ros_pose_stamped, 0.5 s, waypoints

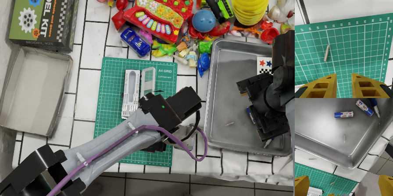R 286 -238 179, -1 0 -100, -90 -44 1, 78. L 218 -20 51, -7 2 -100, -100 7 7, 13. Camera 143 -13 849, 21 2 -98, 10 -99 0
right_pose: {position: {x: 0.2858, y: -0.2375, z: 0.1792}, orientation: {x: 0.848, y: -0.530, z: -0.006, w: 0.002}}
right_gripper: {position: 0.0780}
left_pose: {position: {x: 0.2184, y: -0.0200, z: 0.0511}, orientation: {x: 0.682, y: -0.731, z: -0.029, w: 0.020}}
left_gripper: {position: 0.0127}

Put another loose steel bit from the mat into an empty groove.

right_pose: {position: {x: 0.2859, y: -0.2374, z: 0.1791}, orientation: {x: 0.849, y: -0.529, z: -0.005, w: 0.001}}
right_gripper: {position: 0.0782}
left_pose: {position: {x: 0.2380, y: -0.0333, z: 0.0403}, orientation: {x: 0.585, y: -0.811, z: -0.002, w: 0.004}}
left_gripper: {position: 0.0137}
